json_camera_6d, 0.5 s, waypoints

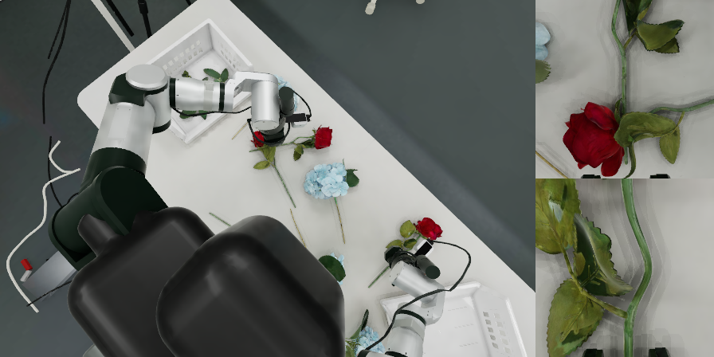R 441 271 1003, 22 -3 97, 69 71 -14, 23. L 17 -144 941, 11 17 98, 18 97 -19, 24. Camera 1056, 0 -18 -98
{"right": {"position": [0.441, 0.271, 1.003], "rotation": [0.689, -0.702, -0.179, 0.689, 0.712, -0.135], "gripper": 0.023}, "left": {"position": [0.017, -0.144, 0.941], "rotation": [0.978, -0.196, -0.074, 0.179, 0.965, -0.190], "gripper": 0.024}}

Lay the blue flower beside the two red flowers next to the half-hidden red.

{"right": {"position": [0.411, 0.256, 0.958], "rotation": [0.600, -0.777, -0.193, 0.774, 0.624, -0.107], "gripper": 0.024}, "left": {"position": [0.017, -0.144, 0.941], "rotation": [0.977, -0.198, -0.075, 0.181, 0.965, -0.190], "gripper": 0.024}}
